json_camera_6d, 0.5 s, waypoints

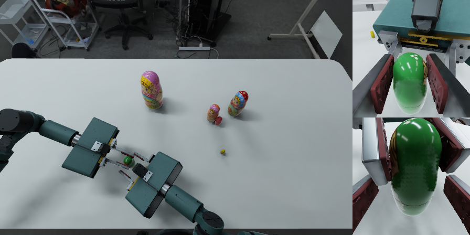R -140 144 516, -78 -30 55, 56 -73 39, 58. L -141 126 489, 91 40 8, -32 83 -46, 26. Base. Head 0 62. Camera 589, 0 -47 -88
{"right": {"position": [-0.140, 0.144, 0.516], "rotation": [-0.291, -0.609, -0.738, 0.557, -0.735, 0.386], "gripper": 0.058}, "left": {"position": [-0.141, 0.126, 0.489], "rotation": [0.248, -0.392, -0.886, -0.322, 0.829, -0.457], "gripper": 0.026}, "base": [0.000, 0.000, 0.000], "head": [0.000, 1.080]}

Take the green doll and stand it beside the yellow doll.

{"right": {"position": [-0.140, 0.143, 0.517], "rotation": [-0.287, -0.611, -0.738, 0.559, -0.732, 0.389], "gripper": 0.000}, "left": {"position": [-0.142, 0.126, 0.489], "rotation": [0.249, -0.395, -0.884, -0.323, 0.827, -0.460], "gripper": 0.000}, "base": [0.000, 0.000, 0.000], "head": [0.000, 1.079]}
